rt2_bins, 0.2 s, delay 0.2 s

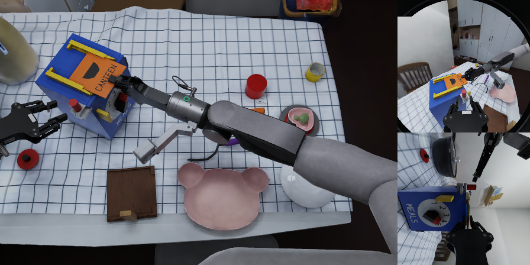R 493 254 222, 43 90 -1, 0 1 100, 12. L 406 364 252, 57 -73 -38, -78 -62 1, 34. Camera 116 73 856, 37 -1 -93, -1 -100 0

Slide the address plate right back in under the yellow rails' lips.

0 122 114 129 128 128 128 212 128 128 128 128 128 128 125
